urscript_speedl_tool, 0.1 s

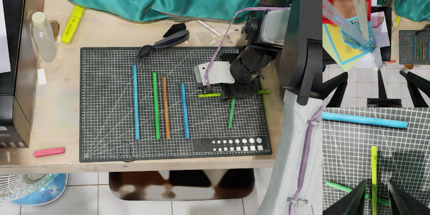R 234 818 413, -22 98 -4, -18 0 98, 33. L -283 393 260, -4 88 47, 100 1 8, 90. Camera 845, 10 91 41, 99 -11 0

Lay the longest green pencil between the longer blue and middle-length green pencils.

speedl(in_tool([0.000, 0.000, 0.000, 0.00, 0.00, 0.00]), a=5) # right
rq_move(160) # right
speedl(in_tool([0.000, 0.000, 0.000, 0.00, 0.00, 0.00]), a=5) # left
rq_move(0) # left
